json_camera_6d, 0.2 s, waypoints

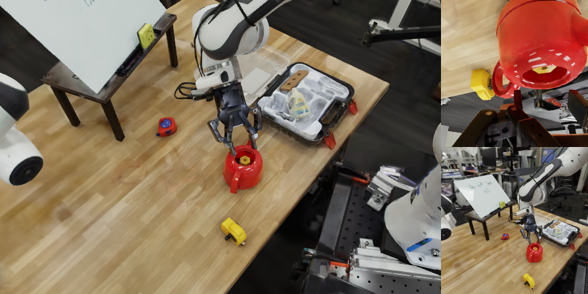R 58 5 851, 27 94 18, 93 -31 22, 50. Camera 807, 0 -58 -81
{"arm": {"position": [0.058, 0.005, 0.851], "rotation": [-0.267, -0.111, 0.957, 0.925, -0.308, 0.223], "gripper": 0.050}}

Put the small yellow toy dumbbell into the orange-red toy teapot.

{"arm": {"position": [0.055, -0.023, 0.828], "rotation": [-0.267, -0.109, 0.957, 0.924, -0.309, 0.223], "gripper": 0.050}}
